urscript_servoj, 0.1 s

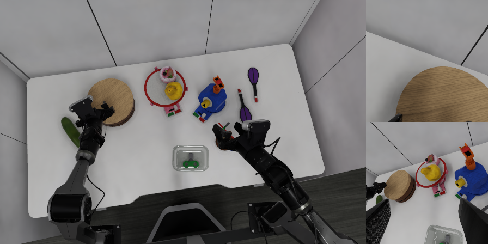R joints 33 58 -58 -7 36 42, 280 -160 358, 77 39 -51, 11 -86 -50, 74. L joints -9 102 -61 61 11 -81, 473 280 141, 73 7 -68, 22 -96 14, 63. Camera 65 2 1257, 27 -3 -96, -13 -99 0
servoj([0.5725, 1.0086, -1.0195, -0.1162, 0.6284, 0.7273]) # right
rq_move(65) # right
servoj([-0.1494, 1.7750, -1.0712, 1.0639, 0.1916, -1.4174]) # left
rq_move(94) # left

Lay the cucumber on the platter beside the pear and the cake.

rq_move(62) # right
servoj([0.0629, 1.7377, -0.9378, 1.1504, 0.0464, -1.5191]) # left
